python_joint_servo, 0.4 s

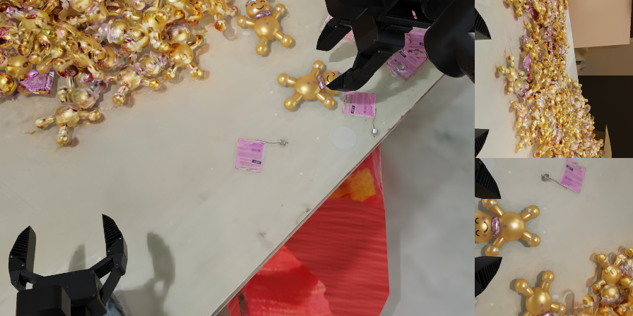R joints -62 -31 50 -53 4 18 79, 606 -221 68, 8 47 -88, 99 -16 0, 66. L joints 19 10 4 -137 9 37 -5, 478 223 140, 96 -16 -24, -16 -99 -1, 94. Camera 211 74 920, 33 -11 -94, -33 -94 0
right.servo_j([-1.084, -0.537, 0.879, -0.925, 0.069, 0.314, 1.384])
right.gripper.move(0.066)
left.servo_j([0.334, 0.181, 0.065, -2.392, 0.162, 0.642, -0.083])
left.gripper.move(0.094)

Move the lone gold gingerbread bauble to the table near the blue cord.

right.servo_j([-1.072, -0.471, 0.893, -0.836, 0.082, 0.272, 1.333])
